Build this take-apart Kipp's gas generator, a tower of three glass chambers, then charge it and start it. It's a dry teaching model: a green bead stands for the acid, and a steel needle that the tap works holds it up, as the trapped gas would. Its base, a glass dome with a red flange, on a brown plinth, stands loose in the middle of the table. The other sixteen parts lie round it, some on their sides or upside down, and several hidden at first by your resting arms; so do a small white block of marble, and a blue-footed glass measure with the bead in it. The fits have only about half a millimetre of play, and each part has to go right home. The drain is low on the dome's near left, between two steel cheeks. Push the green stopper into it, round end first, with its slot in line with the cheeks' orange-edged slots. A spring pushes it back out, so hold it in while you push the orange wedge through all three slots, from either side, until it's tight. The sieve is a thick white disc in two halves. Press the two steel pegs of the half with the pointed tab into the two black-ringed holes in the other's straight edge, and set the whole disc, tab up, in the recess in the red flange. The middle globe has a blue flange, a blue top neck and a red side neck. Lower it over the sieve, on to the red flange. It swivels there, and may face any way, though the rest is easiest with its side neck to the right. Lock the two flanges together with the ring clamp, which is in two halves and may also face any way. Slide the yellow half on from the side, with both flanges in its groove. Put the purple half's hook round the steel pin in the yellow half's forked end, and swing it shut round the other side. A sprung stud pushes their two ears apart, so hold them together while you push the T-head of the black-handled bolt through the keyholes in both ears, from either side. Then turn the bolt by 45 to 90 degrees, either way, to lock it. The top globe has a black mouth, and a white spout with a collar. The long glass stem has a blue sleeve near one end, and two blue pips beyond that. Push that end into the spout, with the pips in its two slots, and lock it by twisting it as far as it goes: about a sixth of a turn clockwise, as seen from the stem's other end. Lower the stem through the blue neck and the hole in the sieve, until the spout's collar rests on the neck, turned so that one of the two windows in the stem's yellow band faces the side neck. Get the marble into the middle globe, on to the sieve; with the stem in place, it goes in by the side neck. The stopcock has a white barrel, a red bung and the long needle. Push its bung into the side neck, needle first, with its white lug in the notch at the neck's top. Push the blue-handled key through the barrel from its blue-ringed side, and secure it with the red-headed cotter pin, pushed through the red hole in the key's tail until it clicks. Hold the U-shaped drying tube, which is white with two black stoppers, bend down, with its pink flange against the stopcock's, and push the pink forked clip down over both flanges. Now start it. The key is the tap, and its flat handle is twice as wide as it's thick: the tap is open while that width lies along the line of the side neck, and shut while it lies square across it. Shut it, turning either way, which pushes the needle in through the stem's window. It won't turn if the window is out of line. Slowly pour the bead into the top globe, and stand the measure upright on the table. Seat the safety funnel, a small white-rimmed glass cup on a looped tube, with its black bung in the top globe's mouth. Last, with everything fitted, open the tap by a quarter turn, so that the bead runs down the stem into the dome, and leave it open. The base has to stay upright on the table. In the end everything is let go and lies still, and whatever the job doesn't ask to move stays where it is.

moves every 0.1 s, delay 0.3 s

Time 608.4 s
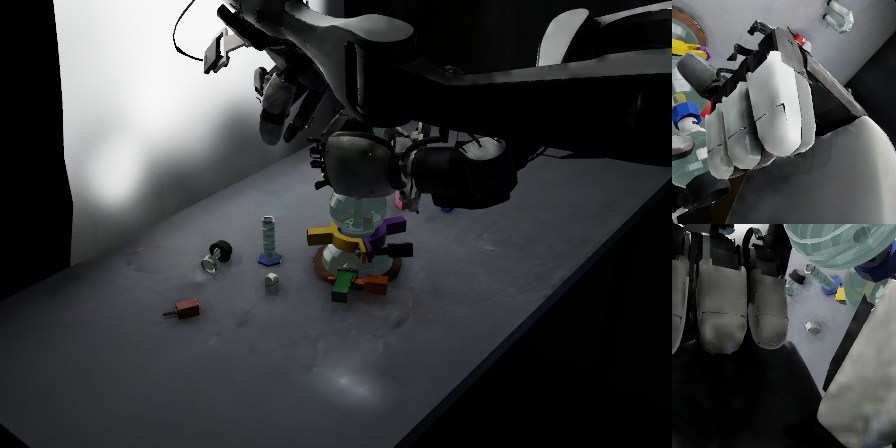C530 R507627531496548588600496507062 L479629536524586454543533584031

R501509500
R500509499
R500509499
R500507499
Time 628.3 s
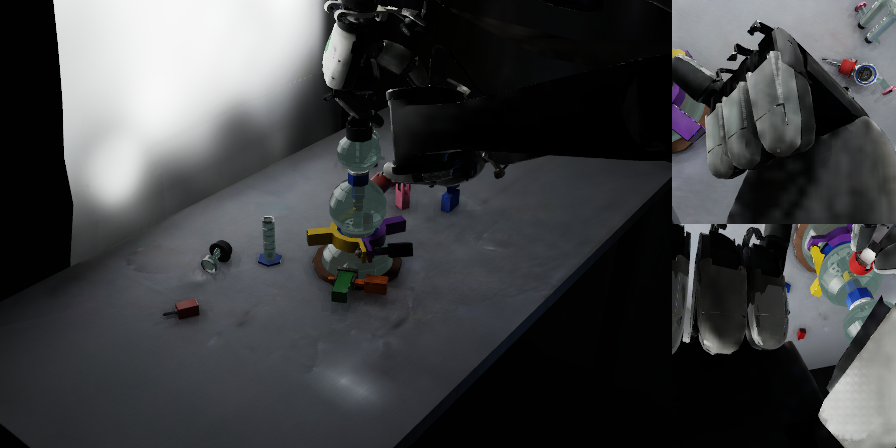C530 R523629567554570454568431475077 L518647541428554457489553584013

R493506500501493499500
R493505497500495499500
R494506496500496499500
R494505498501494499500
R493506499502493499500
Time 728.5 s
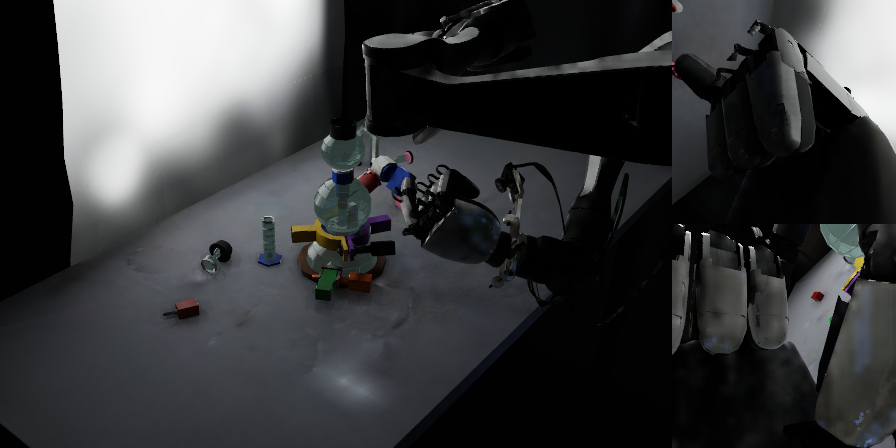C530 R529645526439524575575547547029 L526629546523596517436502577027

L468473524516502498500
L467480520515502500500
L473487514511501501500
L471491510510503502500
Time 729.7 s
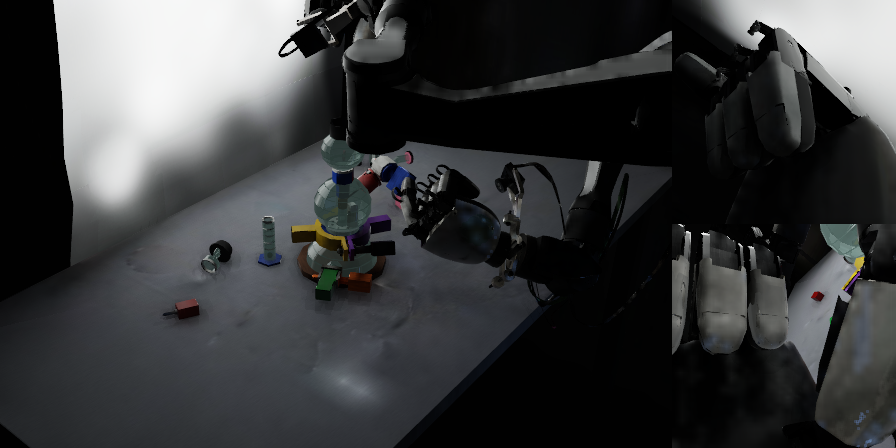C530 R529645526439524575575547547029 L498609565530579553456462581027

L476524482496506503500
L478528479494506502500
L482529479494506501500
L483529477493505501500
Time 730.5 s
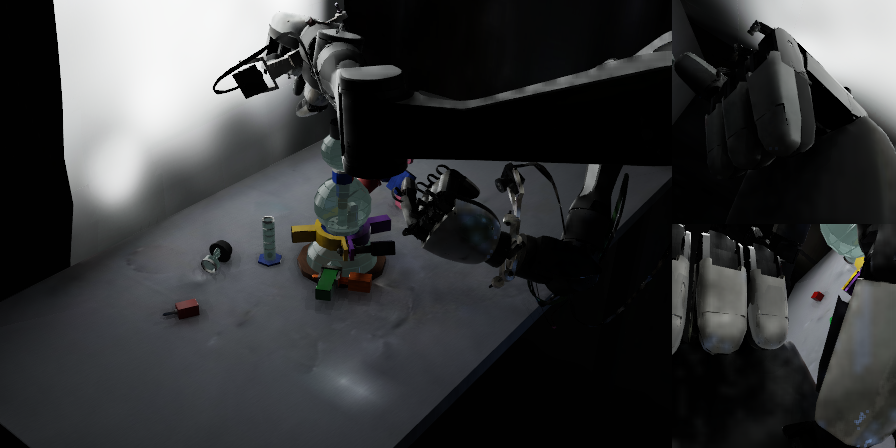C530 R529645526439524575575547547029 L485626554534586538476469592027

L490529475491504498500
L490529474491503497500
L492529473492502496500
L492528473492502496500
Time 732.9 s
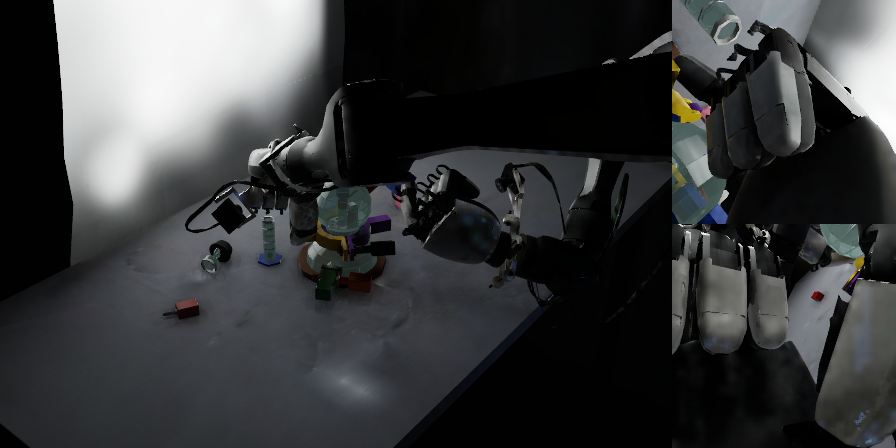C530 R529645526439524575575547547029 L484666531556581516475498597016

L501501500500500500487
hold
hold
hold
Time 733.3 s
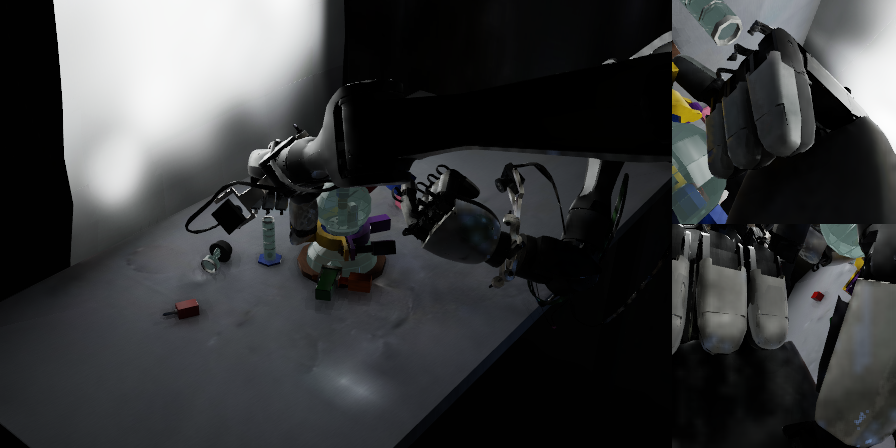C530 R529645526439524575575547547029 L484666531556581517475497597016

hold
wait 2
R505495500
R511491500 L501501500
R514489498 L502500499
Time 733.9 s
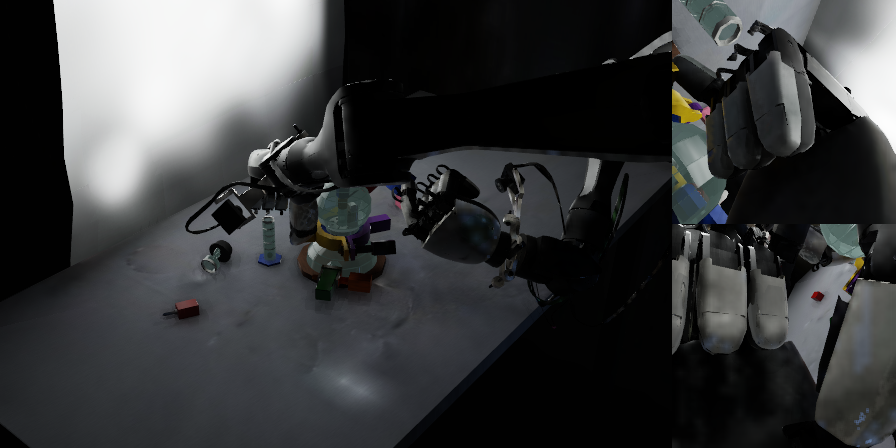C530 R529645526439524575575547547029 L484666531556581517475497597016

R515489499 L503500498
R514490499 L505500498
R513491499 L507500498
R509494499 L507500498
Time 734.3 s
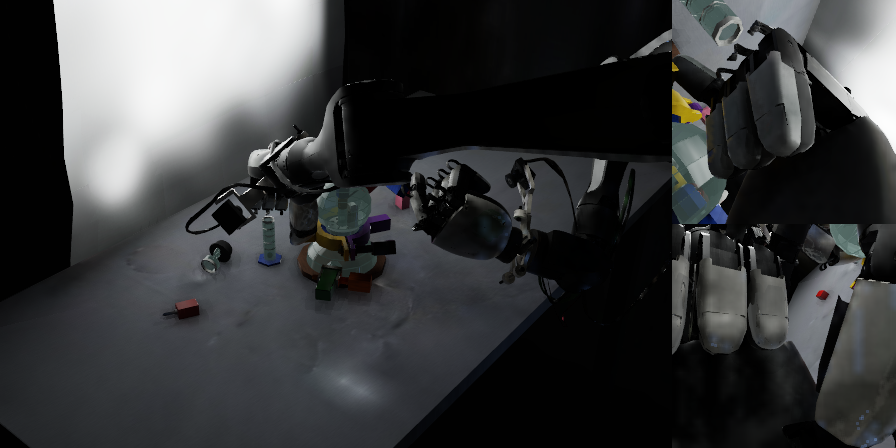C530 R534641524438524575575547547029 L484666531556581517474497597016

R505497500 L510501498
R502499501 L512501498
L514501498
L515501498
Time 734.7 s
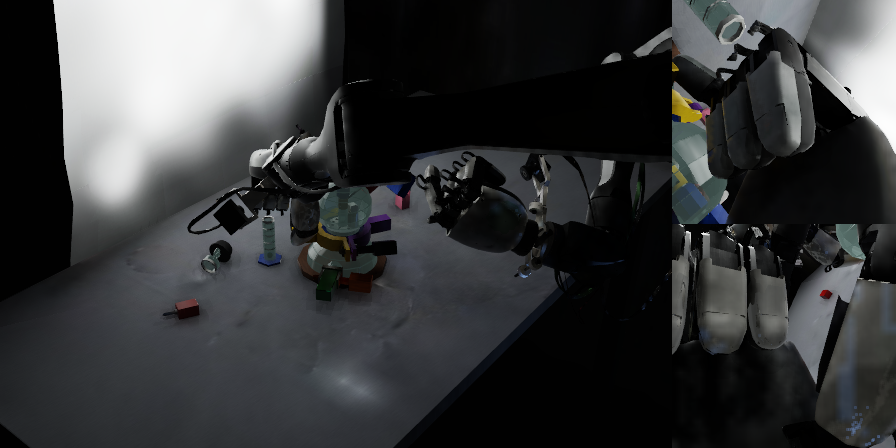C530 R537639523438524575575547547029 L485666530555582518473497596016

L516501499
L517501500
L516502501
L514502502
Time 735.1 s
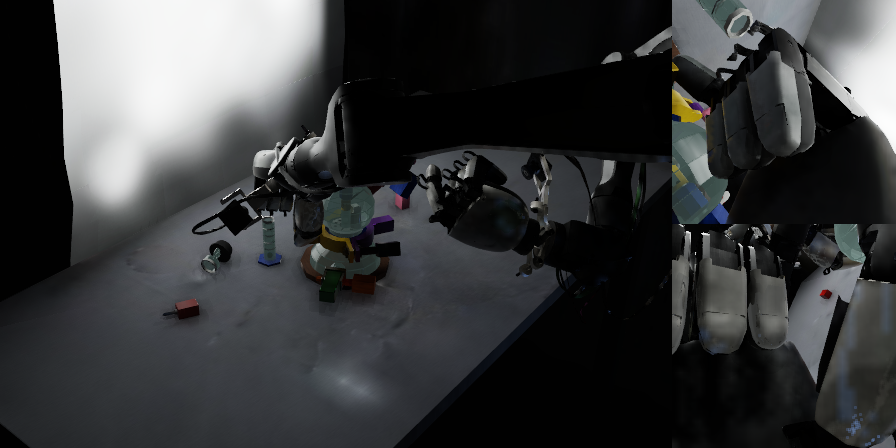C530 R537638524438524575575547547029 L486666529554582518473497596016

L512502502
L512502502
L512501502
L510501502
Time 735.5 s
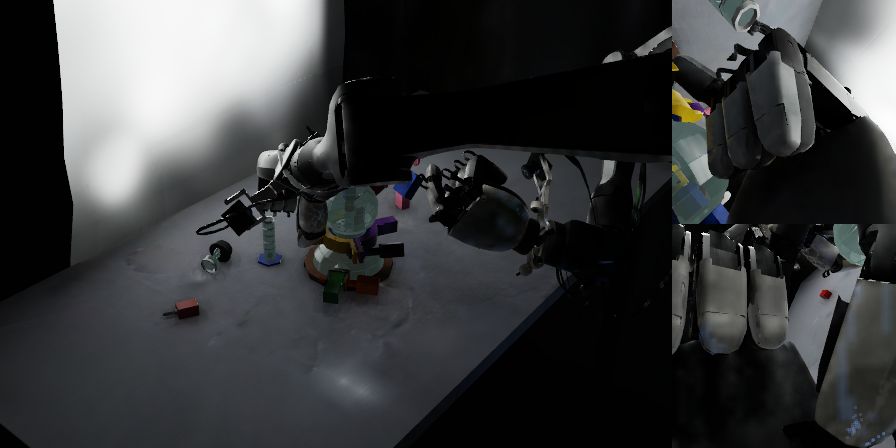C530 R537638524438524575575547547029 L487666529554583517473497596016

L508501503
L505501502
L504501502
L504501502
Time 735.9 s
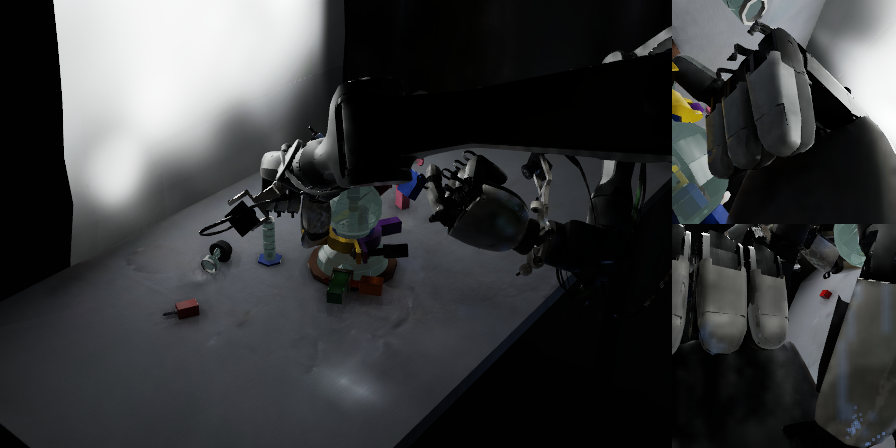C530 R537638524438524575575547547029 L489666529555582517474497597016

L503500502
L503500502
L503500502
L502500502
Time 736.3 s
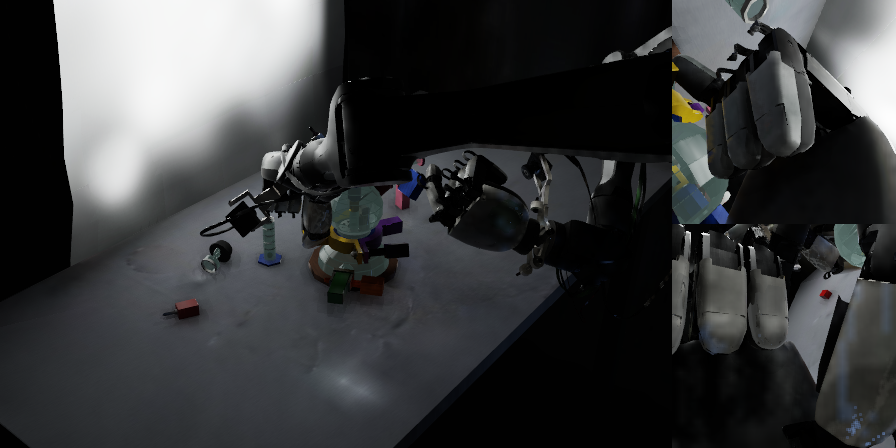C530 R537638524438524575575547547029 L489666529555582517474497597016

L502500501
L502500501
hold
hold
hold
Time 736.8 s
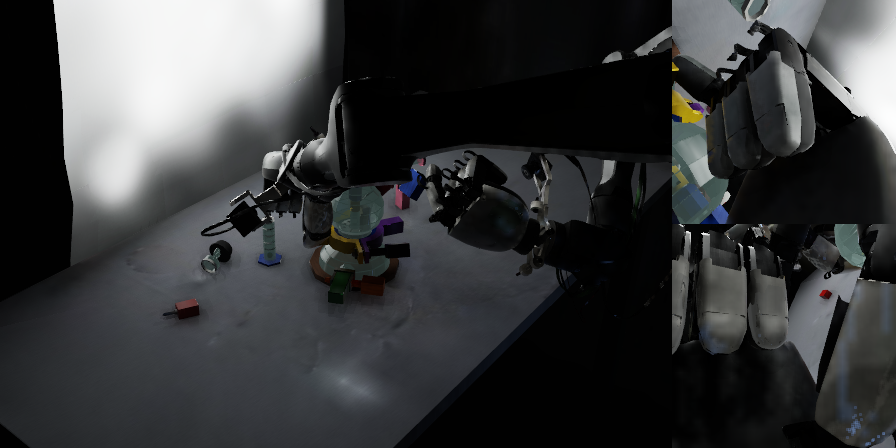C530 R537638524438524575575547547029 L489666529555582517474497597016

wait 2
L500500500500500500523
L500500500500500500523
L500500500500500500516
L489497497500499503511
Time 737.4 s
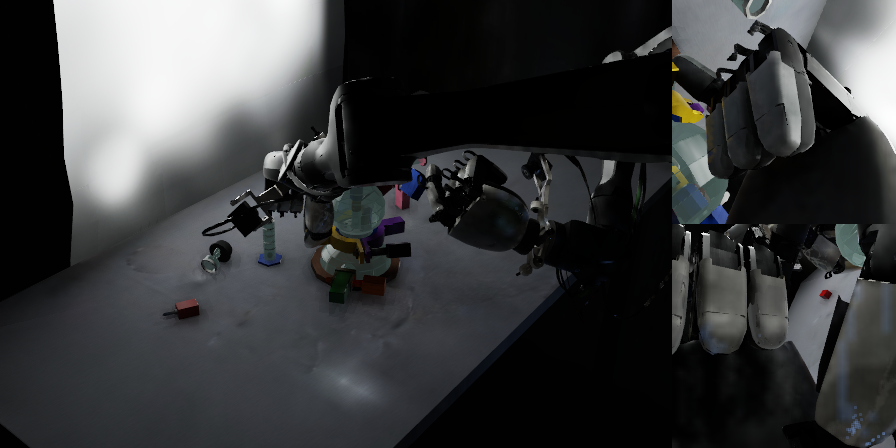C530 R537638524438524575575547547029 L490666529555582517474497597016

L486496496500497502508
L486497496500498502506
L489498496500499502505
L491499497500499502505
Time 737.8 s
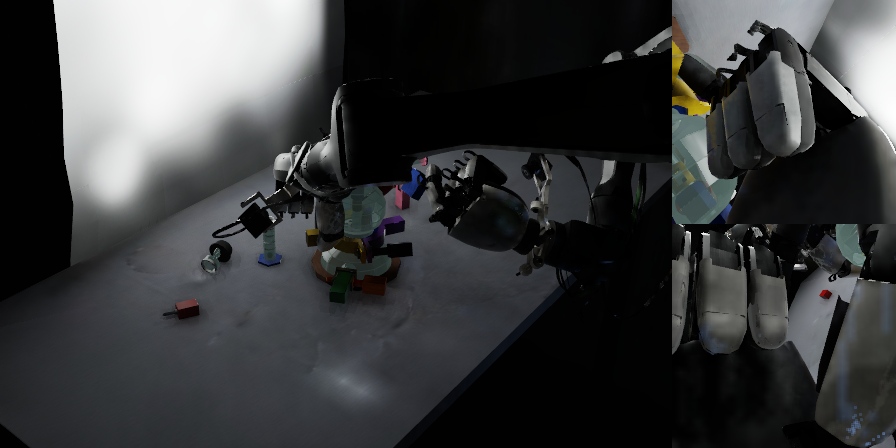C530 R537638524438524575575547547029 L494667530558580516476498597028

L494499497499499501505
L497500499499499501505
hold
L498491501
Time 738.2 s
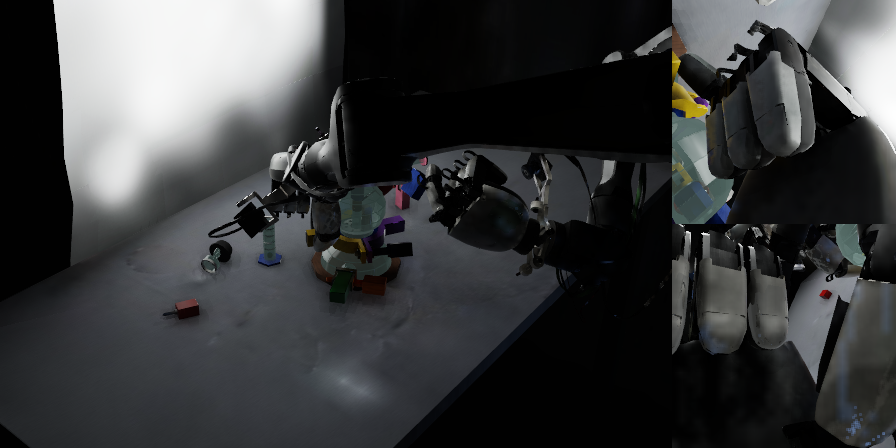C530 R537638524438524575575547547029 L492667529557581516476498597029

L496483502
L492478502
L491479501
L488481498502499500500
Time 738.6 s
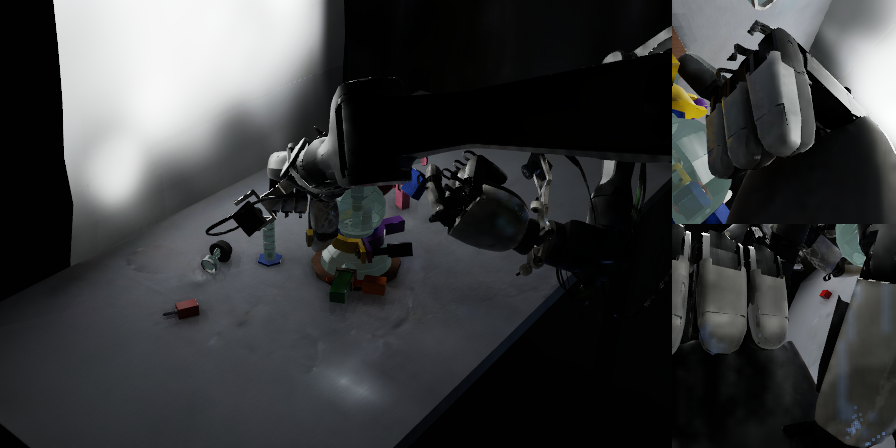C530 R537638524438524575575547547029 L491664530557581515476499597030

L484481496
L475486489502497501500
L467489484502496502500
L469494483500496502500
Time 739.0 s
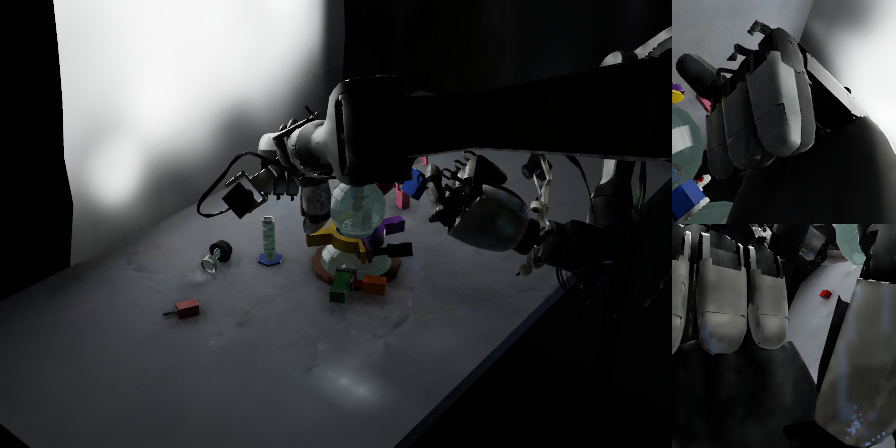C530 R537638524438524575575547547029 L488658529557580516475498597030

L469498480500495502500
L469502479500495501500
L468505475499496501500
L477503483499497502500
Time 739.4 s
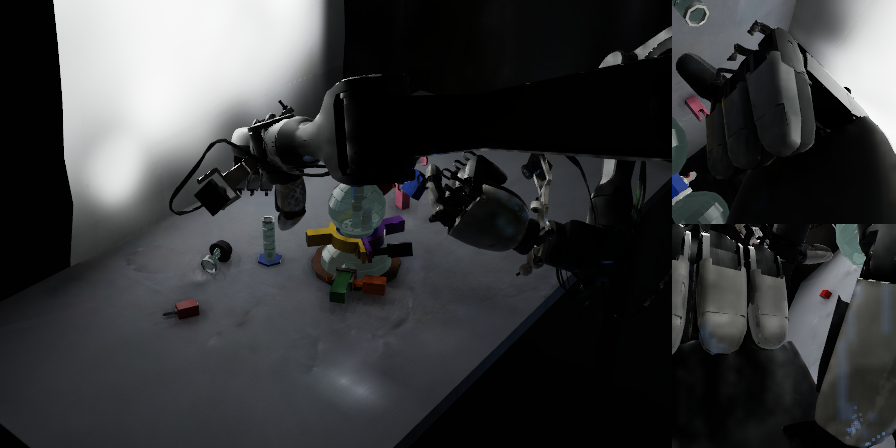C530 R537638524438524575575547547029 L477654524555581521471495595030

L477505482499496503500
L476507479499496502500
L473511474498496502500
L479507481498497502500
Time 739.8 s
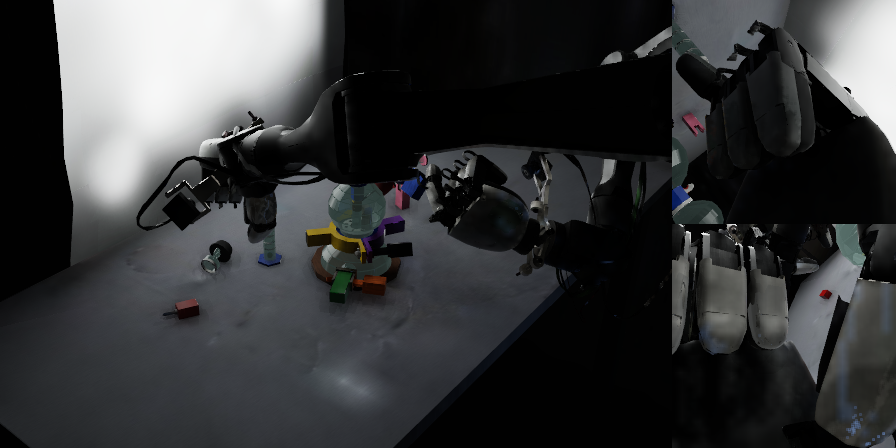C530 R537638524438524575575547547030 L468655517553582523466495594030

L479508480497497503500
L478510478498497503500
L475513474498496503500
L473514471497496504500
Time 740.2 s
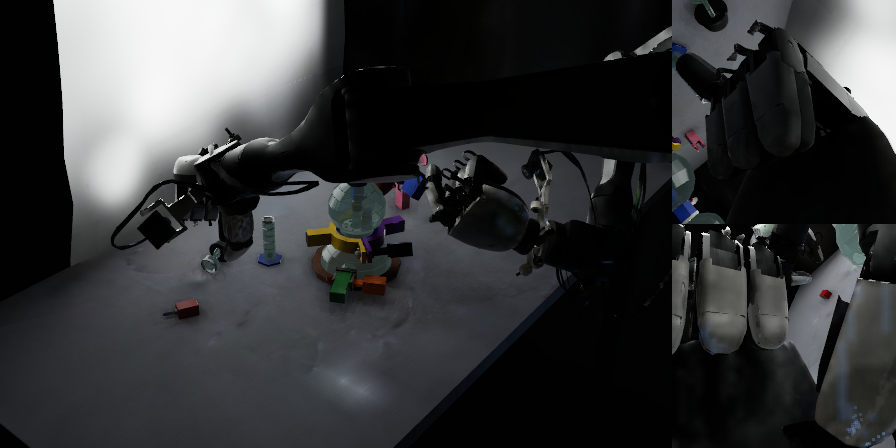C530 R537638524438524575575547547030 L460658509550583523462497593030

L473512470496496504500
L475512470497497504500
L483508481498498503500
L484508479497498503500
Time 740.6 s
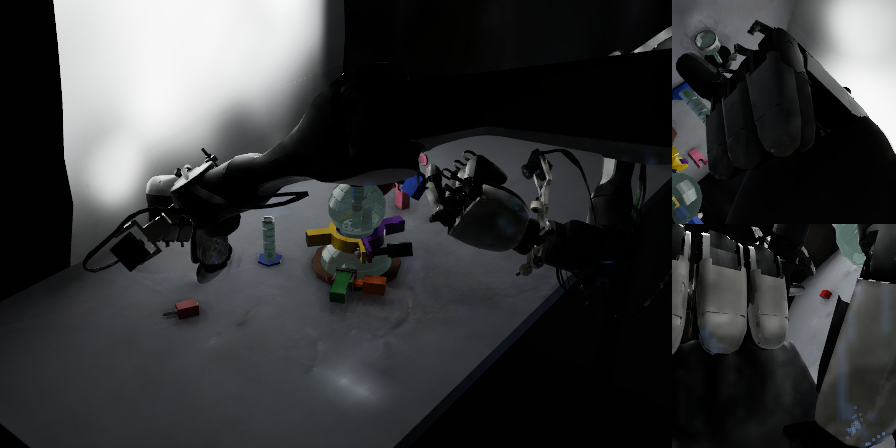C530 R537638524438524575575547547030 L450663499546586524458498591030

L481508477498498504500
L478509473498498505500
L483507478498498504500
L486505481498499503500
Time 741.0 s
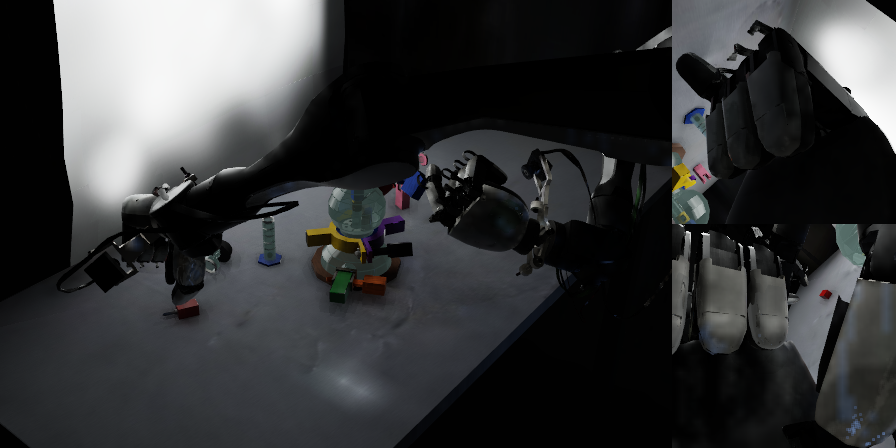C530 R537638524438524575575547547030 L444665491542588524456497590030

L489504484
L490504486499500502500
L490503487499499503500
L492503490
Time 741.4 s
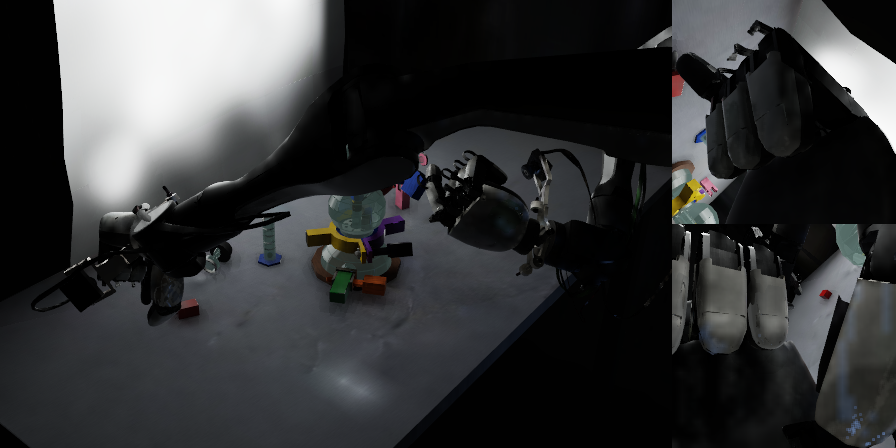C530 R537638524438524575575547547030 L438667483538590522454497589030

L494503492
L495503493500500502500
L495502494
L495503493
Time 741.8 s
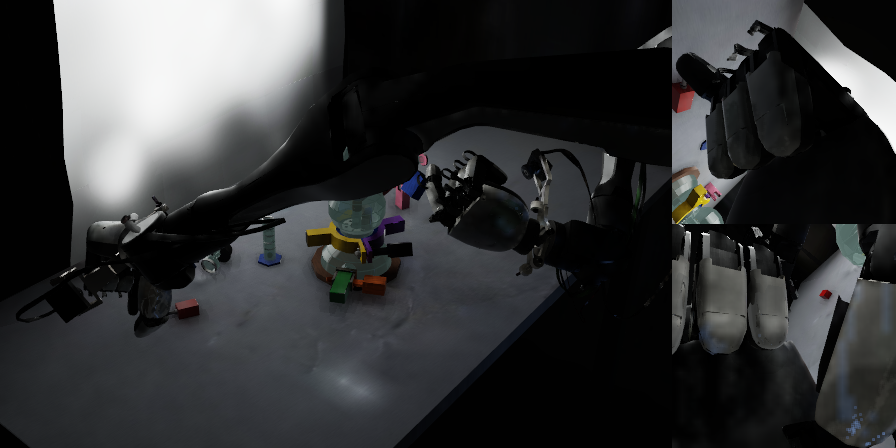C530 R537638524438524575575547547030 L435668479536591522453497588030

L495502494499500502500
L496502496
L498501499
hold
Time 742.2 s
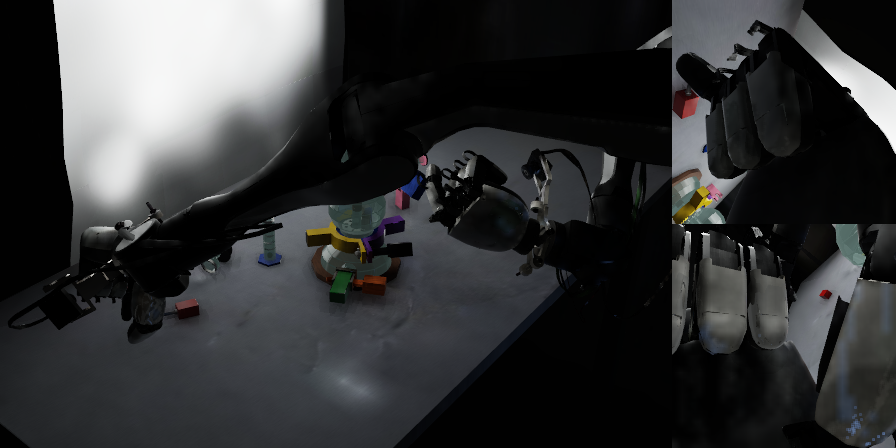C530 R537638524438524575575547547030 L433668476535591522453497588030

hold
hold
hold
L504503509502499499500
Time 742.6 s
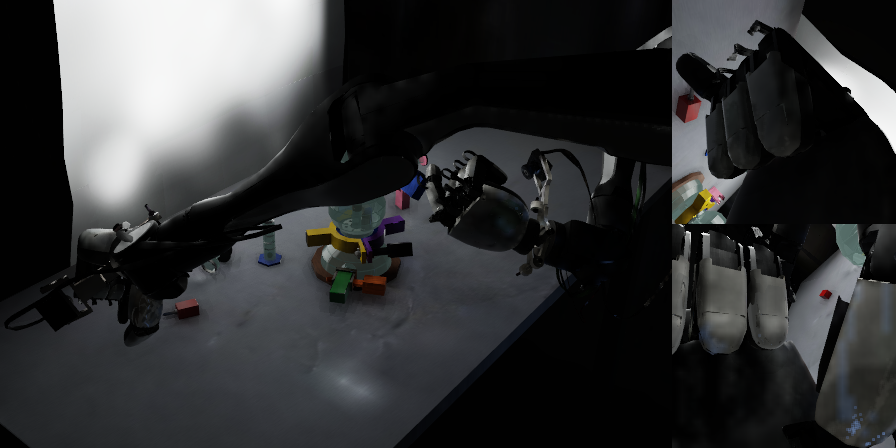C530 R537638524438524575575547547030 L432668476534591522453497588030

L508505517503499498500
L514507527503499496500
L519509535504499495500
L519509536504499495500
L519510533503500495500
L517510530501501496500
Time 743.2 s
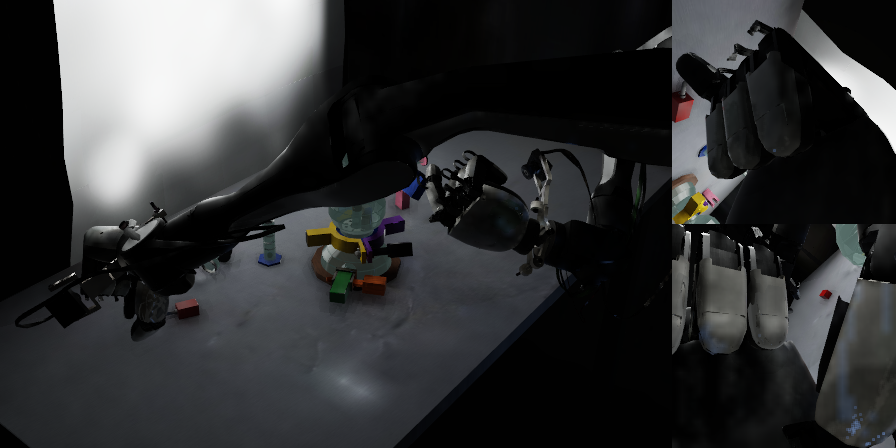C530 R537638524438524575575547547030 L435670483536590525451495587030

L515508526501501497500
L511505519
L509507513
L507508510499500499500
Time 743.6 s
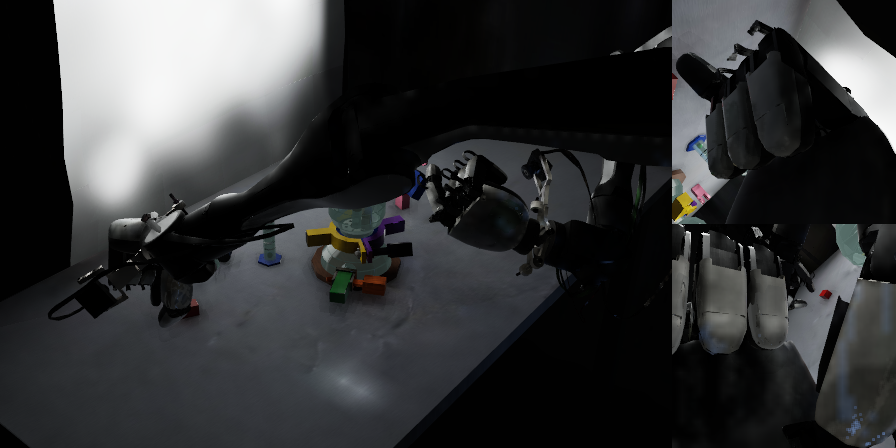C530 R537638524438524575575547547030 L441673494541587526452496588030

L507509509
L507507509
L505505506
L504505504
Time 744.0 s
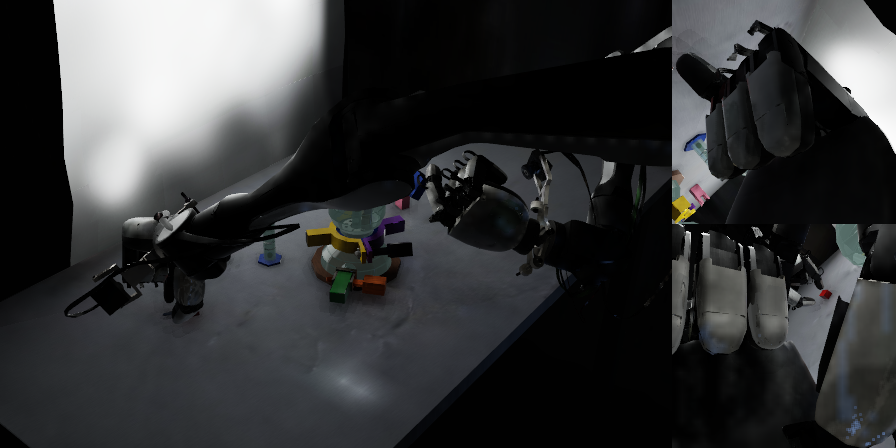C530 R537638524438524575575547547030 L444676498542587526452497588030

L503505503
L503506503
L505508504
L504506503
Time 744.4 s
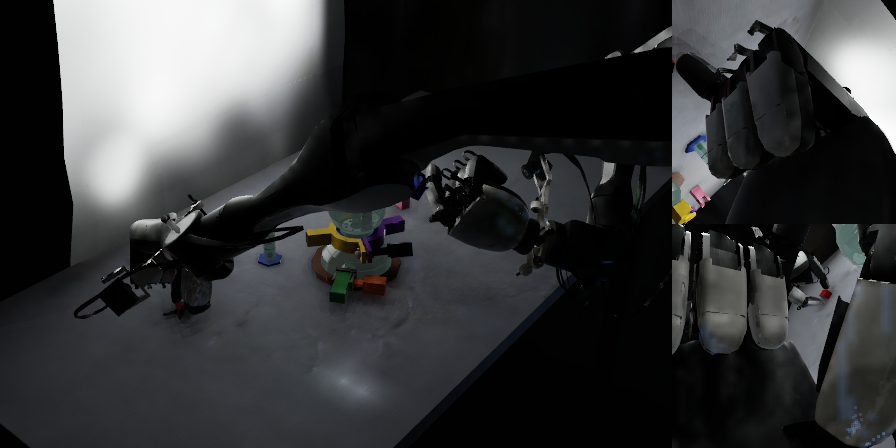C530 R537638524438524575575547547030 L445677500542587527452496588030

L502504500499500499468
L501503500499500499468
L501502501500500500481
L501501501500500500487
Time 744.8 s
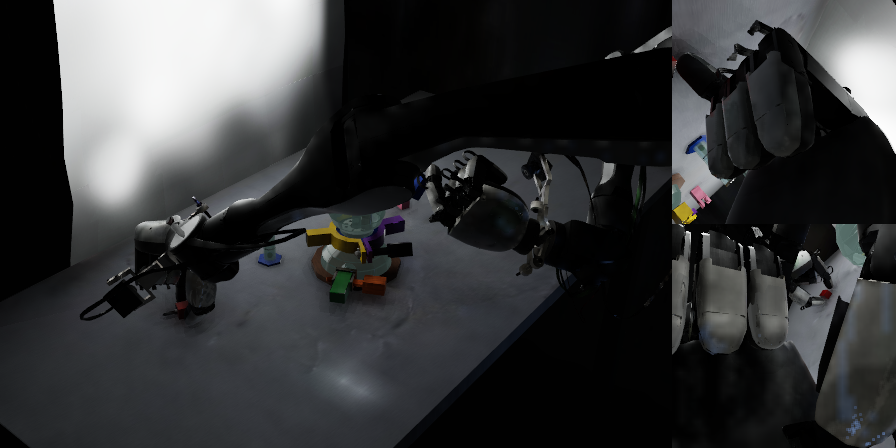C530 R537638524438524575575547547030 L446679501543586526452497588021

L502501500500500500487
L500500500500500500487
hold
hold
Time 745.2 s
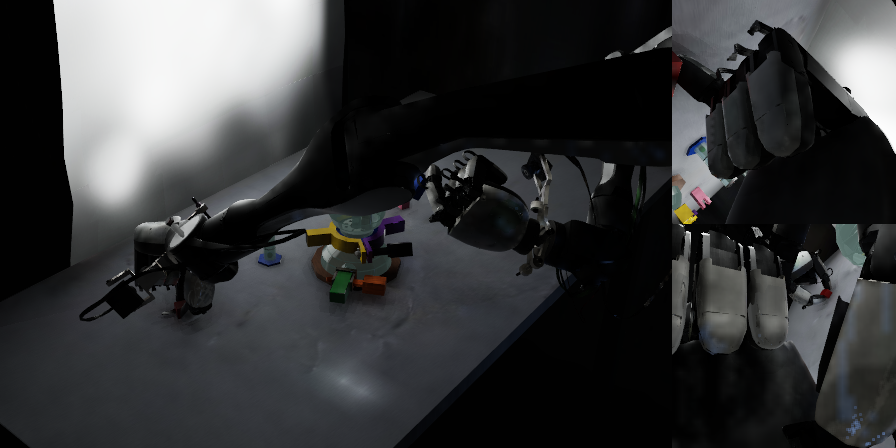C530 R537638524438524575575547547030 L446679501542587527452496588016

hold
hold
hold
hold
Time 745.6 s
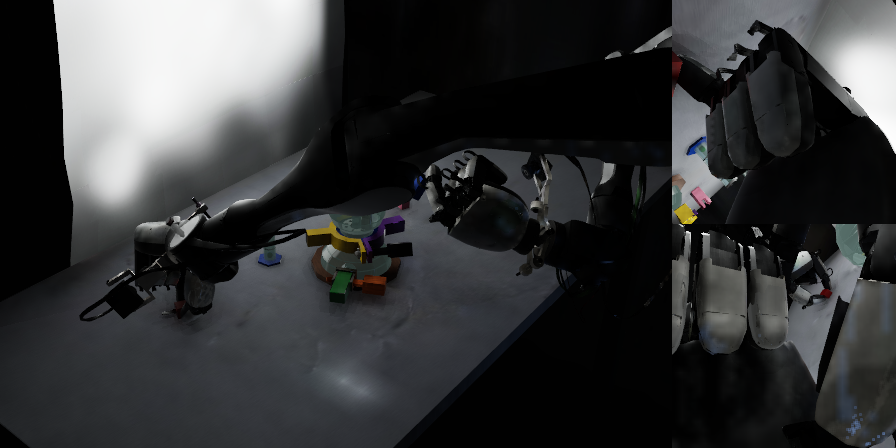C530 R537638524438524575575547547030 L446679501543587527452497588016

R505494507501503499500 L500494500
R510489513502505498500 L500488501
R517480522505506497500 L500476508500504502490
R521474529509508495500 L497464515500507505490
R520477528511507493500 L493460524500507507490
R515482524511505493500 L491462528500506508490
R511487517509503494500 L493471525501503507490
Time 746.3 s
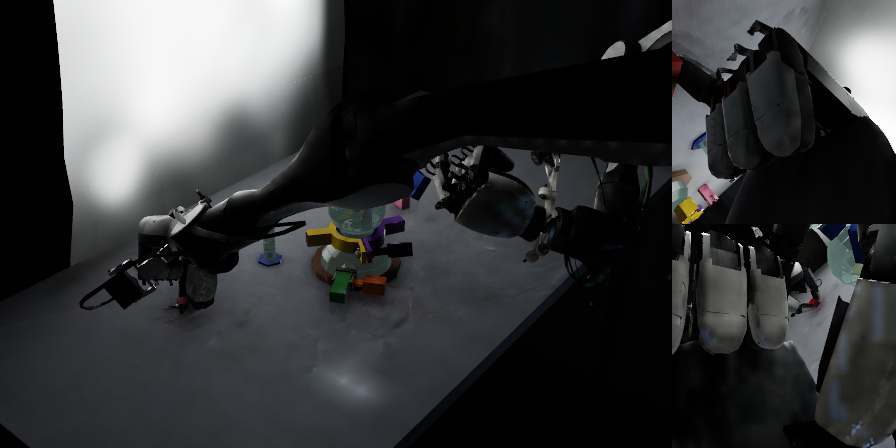C530 R543632530446520581581540544030 L447674503542589520458499591016

R507491512509502494500 L496476528501502508490
R505493509510502494500 L497479532500502510490
R505494509510502494500 L498479534500501510490
R504496508510501494500 L502480539501500509490
